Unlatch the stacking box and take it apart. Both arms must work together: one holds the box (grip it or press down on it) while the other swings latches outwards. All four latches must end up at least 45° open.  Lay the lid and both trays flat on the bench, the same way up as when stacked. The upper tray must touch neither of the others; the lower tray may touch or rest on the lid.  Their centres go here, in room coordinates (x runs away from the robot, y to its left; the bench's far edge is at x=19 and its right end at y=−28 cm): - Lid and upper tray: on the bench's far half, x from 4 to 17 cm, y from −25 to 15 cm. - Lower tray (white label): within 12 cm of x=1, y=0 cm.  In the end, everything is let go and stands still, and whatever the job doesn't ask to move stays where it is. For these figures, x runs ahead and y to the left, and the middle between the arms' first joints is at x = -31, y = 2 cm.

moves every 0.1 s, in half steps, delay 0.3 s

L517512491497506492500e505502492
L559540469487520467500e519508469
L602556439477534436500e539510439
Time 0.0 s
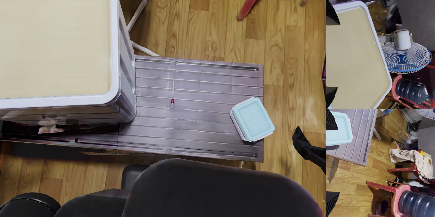C579 R597661275483557581598501520094e581625146 L408597288538557573589499455095e389606184

L616536414478538408500e557508419
L597492404485532390500e574500406
L550452410498518387500e584490407
L501434424507502398500e585482417
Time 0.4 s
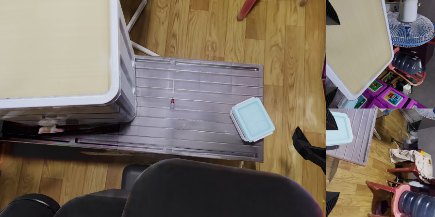C579 R597661275483557581598501520094e581625146 L424603278569544557572466440095e394607176

L469440441511492419500e574480436
L467464465508490451500e547484462
L483490488502494482500e519492486
L494500497
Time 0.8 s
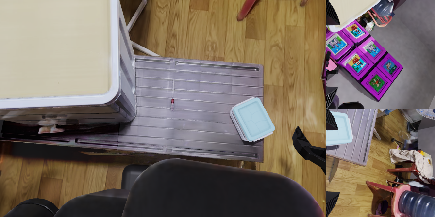C579 R597661275483557581598501520094e581625146 L433591261586480547522431431095e409606159

hold
hold
hold
L502510500498500498500e500492498
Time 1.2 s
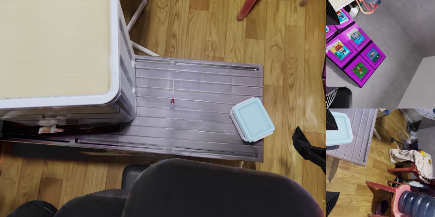C579 R597661275483557581598501520094e581625146 L430588258581467549514430430095e414603155

L510536499492504497500e497470494
L527566488486510495500e493442491
L545586472481516490500e489418493
L557590449477520486500e486404499
L562580427477520484500e488402505
L561558417481518484500e491408509
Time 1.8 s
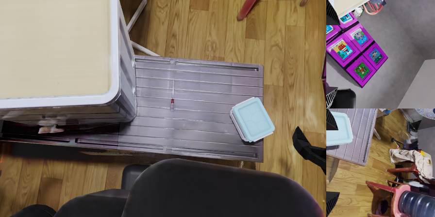C579 R597661275483557581598501520094e581625146 L433598256582468547510426433095e414596154

L551534426485514485500e495426512
L532516451489508489500e495452510
L516504479495504494500e497480506
L506500497
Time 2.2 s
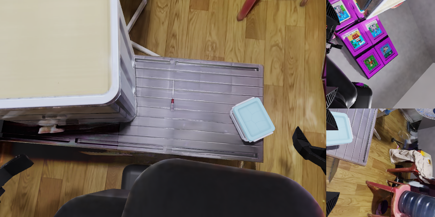C579 R597661275483557581598501520094e581625146 L444612241585466541494418443095e412579154

L504498500
hold
hold
hold
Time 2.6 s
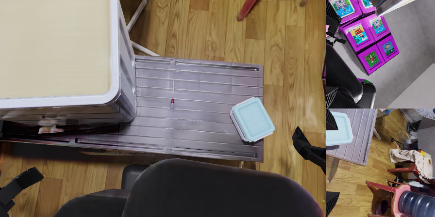C579 R597661275483557581598501520094e581625146 L447613237584464540490416446095e412574155

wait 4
L504506500500500502500e502504498
L514524501499500506500e500516496
L528550504499500510500e498534496
L543570510499502512500e496552496
L557588513499502514500e494568497
L571602516500504518500e496578502
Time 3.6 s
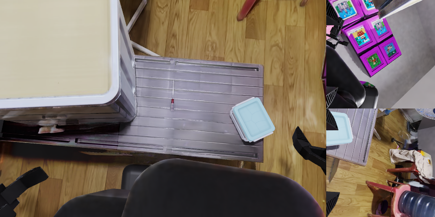C579 R597661275483557581598501520094e581625146 L449617237586467540492416447095e411576155

L585610519504506522500e495586506
L596610524508506525500e497594514
L604608529510508527500e498596520
L612602532514508527500e500598528
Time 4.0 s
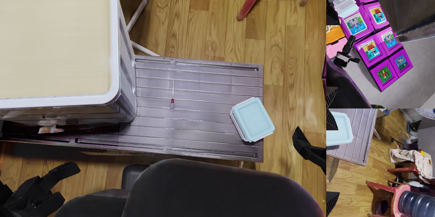C579 R597661275483557581598501520094e581625146 L463637240591480537503415447095e411590155

L615592534520508528500e501596536
L615580534524510528500e500592542
L611566538530508529500e502586548
L605550539534506529500e502578552
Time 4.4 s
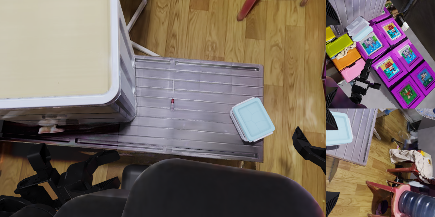C579 R597661275483557581598501520094e581625146 L485661245595498531519423439095e410609160

L595534534534506525500e502568552
L586520531534506521500e501560554
L576512529533504517500e502552550
L562506523529504515500e502542546
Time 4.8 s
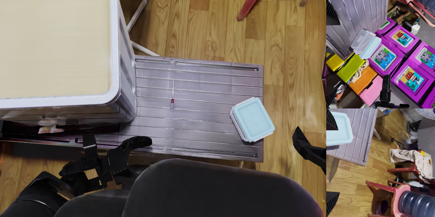C579 R597661275483557581598501520094e581625146 L507674253595514528531444423095e410625169

L549502518525502512500e501532538
L535498513519502508500e500522528
L522498506510502503500e501512516
L508502503e499504506
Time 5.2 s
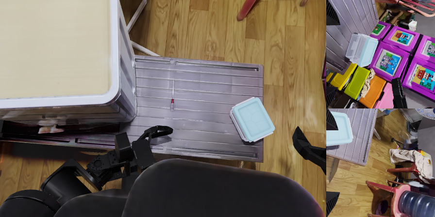C579 R597661275483557581598501520094e581625146 L520677259593520530535465413095e411634178

L500504500
L498506500
L498506500
L498506500
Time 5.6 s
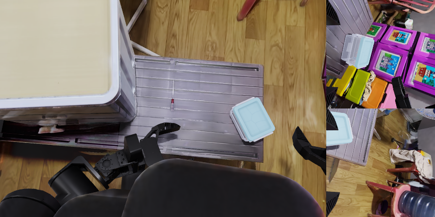C579 R597661275483557581598501520094e581625146 L525676260593520531535474410095e411637182

L498504500
L498504500
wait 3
R477512514496498498484
R453522528490498497484
R437520537490496499487
R436522539486494495493e577544567
R438526539481492492500e584562600
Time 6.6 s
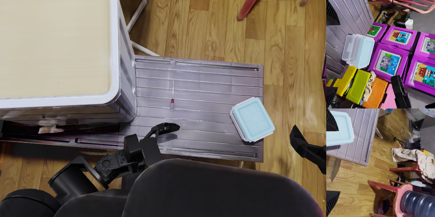C579 R595664276484560579598500520088e584627148 L525676260593520531535474410095e411637182

R447518534483490492500
R453514536481492492500
R455518532475492492500
R477506528485494493500
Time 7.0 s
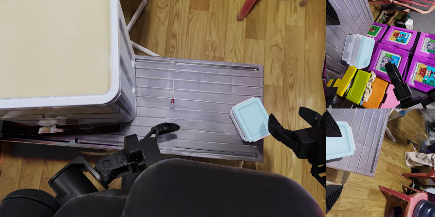C579 R584671282485571569597499523078e597637164 L525676260593520531535474410095e411637182

R485516517475496490500e622456625
R480522518465494487500e646418651
R485528517455492484500e648390671
R495538510448494479500e617382679
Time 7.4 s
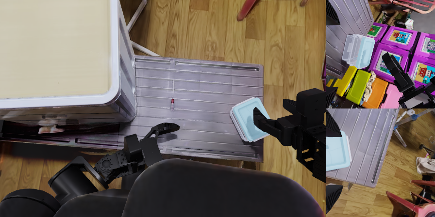C579 R575674287484578560596498527078e608643187 L525676260593520531535474410095e411637182

R510540505450496478500e568402660
R509532507460494480500e523438626
R505516510479496488500
R497510506483496492500
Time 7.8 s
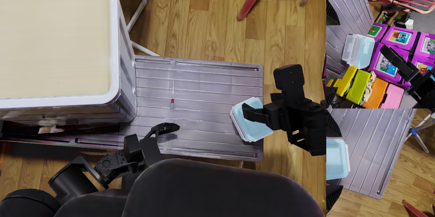C579 R569677289485589543594500533078e627631210 L525676260593520531535474410095e411637182

R494512501480494494500e493478560
R495512508483494492500e495472560
R501506506489498493500
R498506504486498495500
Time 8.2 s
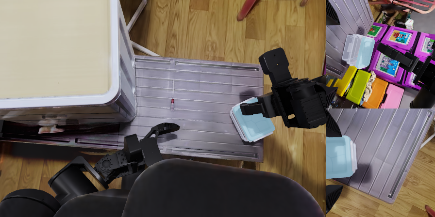C579 R570682290493598519593499537078e629622230 L525676260593520531535474410095e411637182

R496510502480496494500
R498512504481494492500e485472557
R500508504486496495500e494466542
R504500504
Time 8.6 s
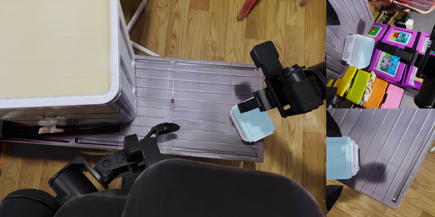C579 R569683290497600508592499540078e627619239 L525676260593520531535474410095e411637182

hold
hold
hold
R483520517
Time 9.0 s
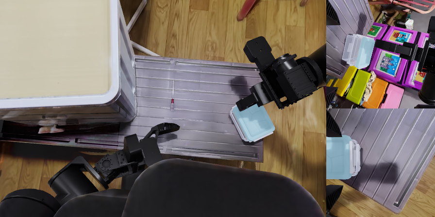C579 R569685291500600500591500542078e625615246 L525676260593520531535474410095e411637182

R469540535500502500500
R474536528
R491542511e491496515
R500548502e499492508
R506542501
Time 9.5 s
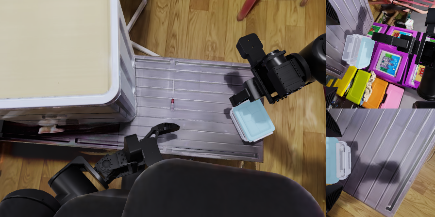C579 R566688295500600500591500541078e622618249 L525676260593520531535474410095e411637182

R502528500
R498526496
R502524498
R502522496e502496500
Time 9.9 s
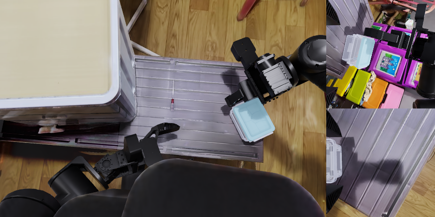C579 R565697296500600500591500541078e620618251 L525676260593520531535474410095e411637182

R500516498e502494502
R504512500
R504512500
R503510494
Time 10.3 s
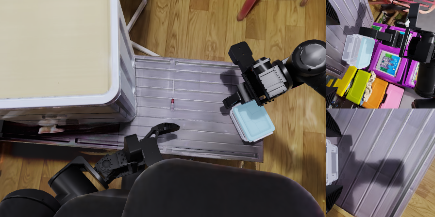C579 R564702295500600500591500541078e619620251 L525676260593520531535474410095e411637182

R503508492
R505508492
R505506494
R502502496
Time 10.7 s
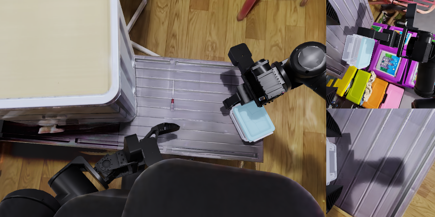C579 R565704295500600500591500541078e619620251 L525676260593520531535474410095e411637182

hold
hold
hold
R502500500500500500479 L500500500500500500460
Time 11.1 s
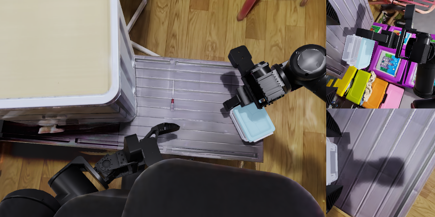C579 R565705294500600500591500541078e619620250 L525676260593520531535474410095e411637182

R502500500500500500479 L500500500500500500460
R502500500500500500483 L500500500500500500460
R502500500500500500492 L500500500500500500460
R502500500500500500492 L500500500500500500460
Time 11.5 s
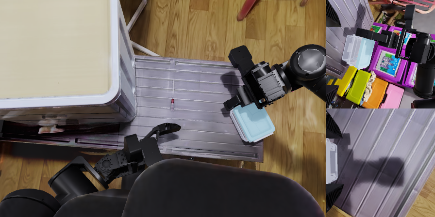C579 R565705294500600500591500541070e620620250 L525676260593520531535474410083e411637182

R502502500500500500492 L500500500500500500460
L500500500500500500464
L500500500500500500478
L500500500500500500492
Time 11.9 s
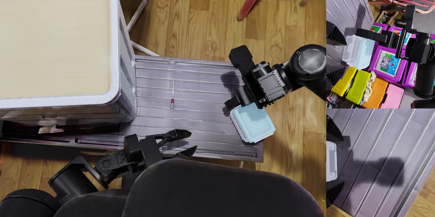C579 R565704294500600500591500541066e620620250 L525676260593520531535474410029e411637182

hold
hold
hold
R494500499 L507504509502498502500
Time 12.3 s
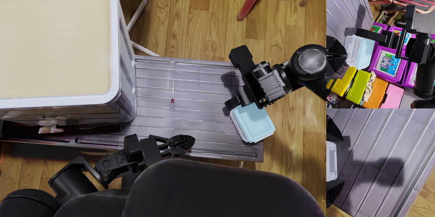C579 R565705294500600500591500541066e620620250 L525676260593520531535474410000e411637182

R488500501 L516506519502496504500
R482500500 L522502524500494504500
R480500500500498500490 L520498522
R474500500500496502490 L520494522502496500500
R468500501 L520500524502494502500
R464500501500496502490 L520500522502496502500
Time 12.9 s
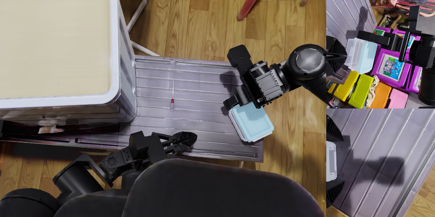C579 R564705295500600500591499541065e619621251 L527679263591524533539476411000e413640183

R464498501498494500490 L520500522502496502500
R476498500 L513498515
R478498502 L515498511500498500500
R474498502500498502490 L517502517500496502500
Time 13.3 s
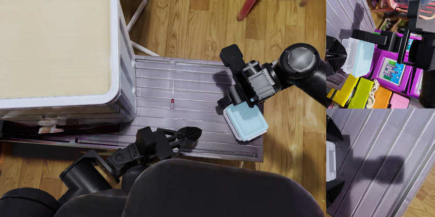C579 R558705296500600500590500543065e616622253 L530680267590526536542478412000e417643185

R466498503500496502490 L518500520502496502500
R466498503 L518498520502496502500
R470498501500496500490e484492519 L517498517
R470498501e486490519 L517498517500496500500
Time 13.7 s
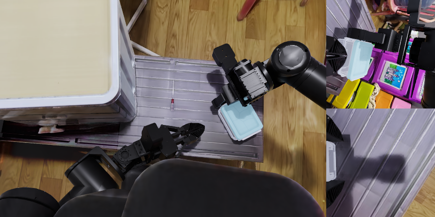C579 R554705296500600500590500545065e613623256 L532681270588528538544479413000e420646186

R468498503500496500490 L516502519500496502500
R466498503 L521500518500496502500
R468498503500496502490 L518498520502496502500
R472498502 L517498515
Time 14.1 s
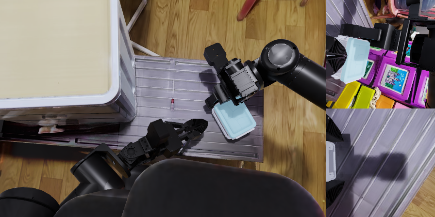C579 R548705297500600500589500546065e609622259 L535682274586530540547480414000e423648188

R474498502500496500490 L515498515500496500500
R474498502 L515500515500496502500
R474498502 L517498514
R478496500500496500490e489488515 L515496513502498500500
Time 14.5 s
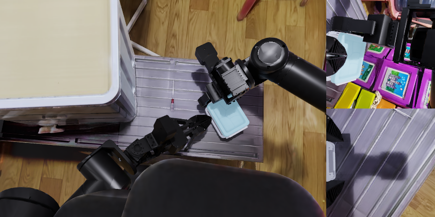C579 R543705298500600500588500548065e606623262 L537683277585532542549482415000e426651190

R480496500e490486517 L513498513
R482496500 L511496511500498500500
R482498500 L511498509
R484498503 L511494509500498500500
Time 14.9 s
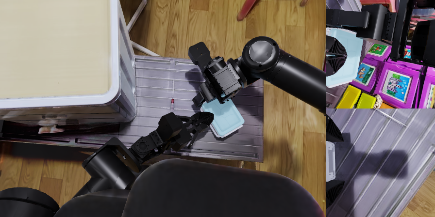C579 R539705298501600500587499550065e603623264 L540684279584533544551483416000e429652191

R488496501500498502490 L509496507
R492496499 L510496505
R494496499 L510500505e497504514
R494498499 L510502505e497504516
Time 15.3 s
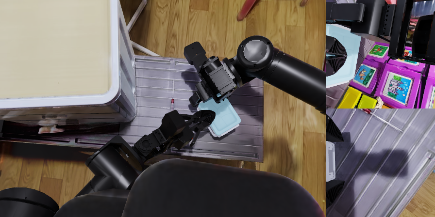C579 R536705298500600500587500550065e601622265 L541685281583535544552484416000e430653192

R494498499e499488508 L506504503
R496498500e499486508 L506504503
L506504503
L508502503
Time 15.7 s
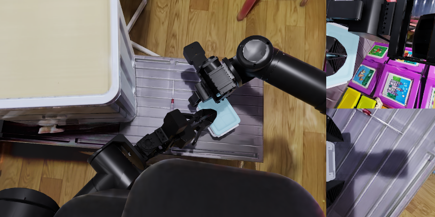C579 R536705298500600500586500550065e601622265 L542685282582535545552484416000e431654194

L506502501
L504506500
L504508500
L504512500
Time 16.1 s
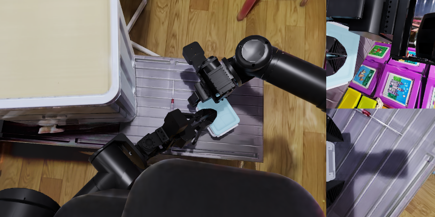C579 R535705298500600500586500551065e601620266 L542686282583535545552484416000e431654195

L502510498e493500509
L500510498e493500509
L500510496
L500510496
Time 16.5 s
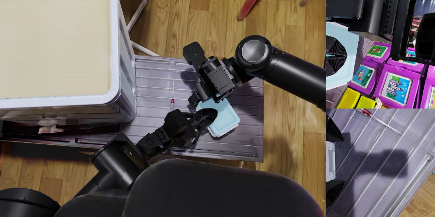C579 R536705298500600500586500551065e601620266 L543687282583533545552484416000e431654195

L500510496
L498510498
L498510498
L498510498
L498510498
L498510498
L498510498
L498510498
L498510498
L498510498
R495500508 L498510498
R493502513 L498510496
R490508517 L498510496
R492514519 L498510496
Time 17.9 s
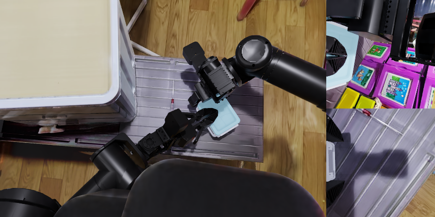C579 R535705298500600500586500551065e600620267 L543687282583533545552484416000e430655196

R497522516 L498510496
R501526512 L500510496
R503524508 L500510496
R508522503 L500510496
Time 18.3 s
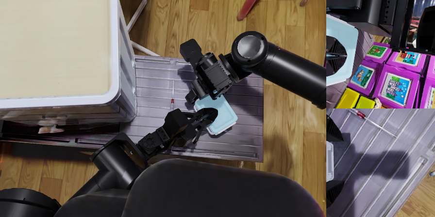C579 R533706301499600500586501551066e598620268 L543687283583533545552484416000e430655196

R508522501 L499510494
R510524499 L499508494
R510524499 L500508496
R510524497 L500510496
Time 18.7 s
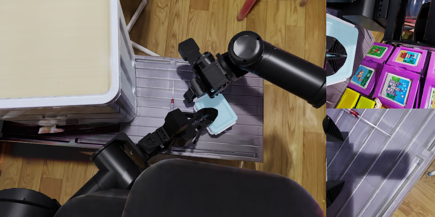C579 R532708302498600500586501551065e596621269 L543687283583533545552484416000e430655196

R512522497498500496504 L498510496
R512518495 L498508496
R512514495500500496490 L500508496
R512514495500500496504 L500510496
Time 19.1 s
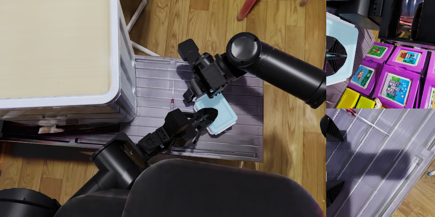C579 R532710303498600500586502551064e595622269 L543687283583533545552484416000e430655196

R512514495 L498510496
R512514495 L498508496
R512514495 L498508496
R512514495 L500510496
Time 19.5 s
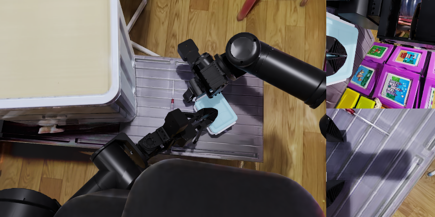C579 R532710303498600500586502551064e595622269 L543687283583533545552484416000e430655196

R510512495 L498510496
R510510495 L498508496
R508508497 L498510496
R508506497 L498510496
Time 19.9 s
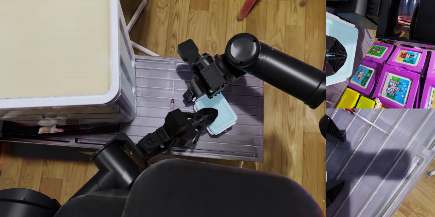C579 R532711303498600501586501551064e595622269 L543687283583533545552484416000e430655196

R508506497 L498510498
R508506497 L498510498
R506506497 L498510496
R506506497 L498510498
R506504499 L498508498
R506504499 L498510498
R506504499 L498510498
R506504499 L498510498
R506504499 L498510498
R504504498 L496510498
R504502498 L496508498
R504502500 L498508498
L498508498
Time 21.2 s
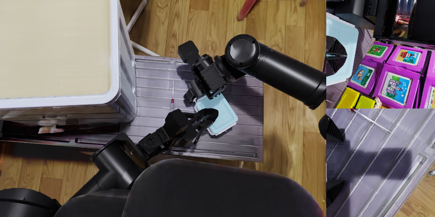C579 R532712302499600500586501551064e595623268 L543687282583533545552484416000e430655196

L496508498
L496508498
L496508500
R502500500500500500515 L496508500
R502498500500500500515 L496508500
R500454498500500500511 L496508500
R496406496500500502505 L496508500
R496408500 L496508500
R500430498 L496508500
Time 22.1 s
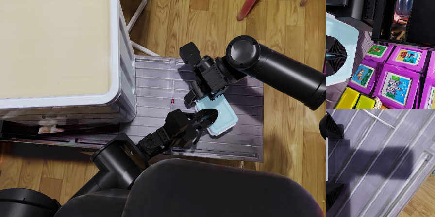C579 R534712301501600499586500551075e596622268 L543687282583533545552483416000e430655196

R499460492 L498508500
R497478494 L496508500
R495488494 L496508500
R492490497e505482506 L496508500
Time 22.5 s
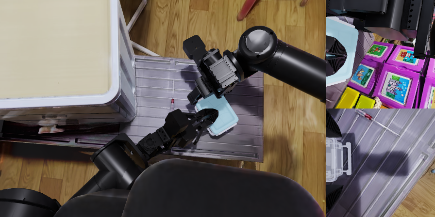C579 R536698299501600499586500551077e601617268 L543687282583533545552483416000e430655196

R492492499e503482508 L496508500
R494492499 L496508500
R492492499 L496508500
R492492499 L496508502
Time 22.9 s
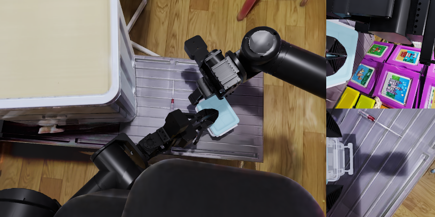C579 R536697298500600500586500551077e603615268 L543687282583533545552483416000e430655196

R492492499 L496508502
R492492499 L496508500
R492492501 L496508500
R494494501 L496508502
R496496502 L496508502
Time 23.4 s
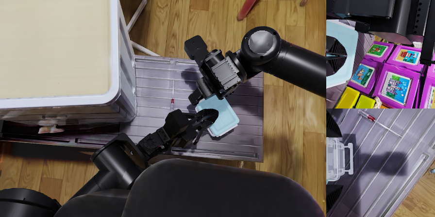C579 R536697298501600500586500551077e603615268 L543687282583533545552483416000e430655196

R496496502 L496508500
R496496502 L496508500
R496496502 L496508500
R498498502 L496508500
L496508500
L496508500
L496508500
L496508500
L496508500
R498498502502500500479 L496508500
R500500502502500500479 L496508500
R500500502500502500484 L496508500
